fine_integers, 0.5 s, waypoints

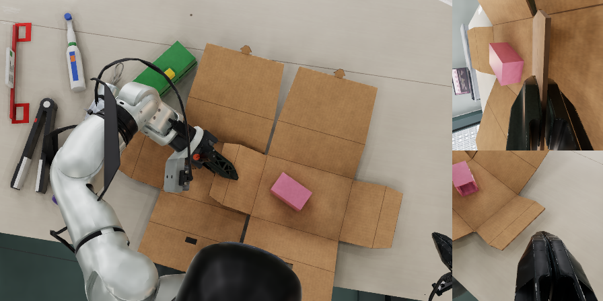R 218 -264 128, 57 58 -59, 71 -70 0, 0. L 225 66 32, -22 -85 -47, -2 49 -87, 3. Camera 77 26 922, 21 7 -98, 33 -95 0
21787,-26443,12758,-23267,-9772,-11906,0,22523,6592,3243,-1466,-25315,14896,256

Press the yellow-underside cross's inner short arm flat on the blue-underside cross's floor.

21795,-26429,12765,-23283,-9748,-11918,0,22519,6501,3212,-1399,-25253,14849,2044
